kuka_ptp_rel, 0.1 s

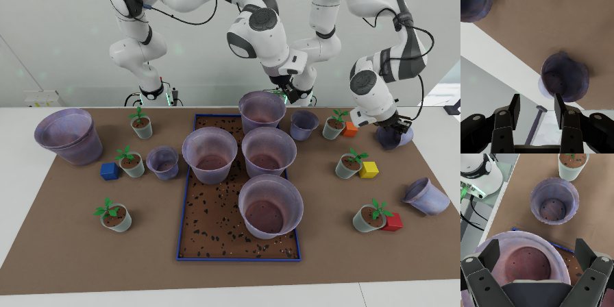R joints 28 16 29 -94 19 122 -61, 332 211 245, -23 43 -87, 94 33 -9, 88. L joints 7 -9 -6 -134 52 115 26, 461 611 177, -6 73 -68, -77 -47 -43, 44. Camera 1003 -44 802, -58 4 -81, 4 100 2

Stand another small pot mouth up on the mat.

R: PTP_REL {A1 -0.62, A2 -2.51, A3 -0.01, A4 -2.08, A5 0.61, A6 -0.65, A7 -0.53}
L: PTP_REL {A1 0.70, A2 0.37, A3 0.13, A4 -0.80, A5 1.30, A6 0.96, A7 -0.58}
L: GRIP(43.7)
